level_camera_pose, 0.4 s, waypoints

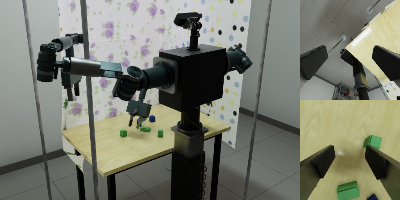R -100 829 1804, -26 89 -36, -82 -1 57, 54. L -380 515 1473, 1 100 -2, 14 2 99, 80. Camera 911, 0 34 94, 100 0 0
R475707701474589464418499557054 L405629618501600498514502599080

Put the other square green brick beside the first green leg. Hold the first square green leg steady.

R515707701493592462401500516054
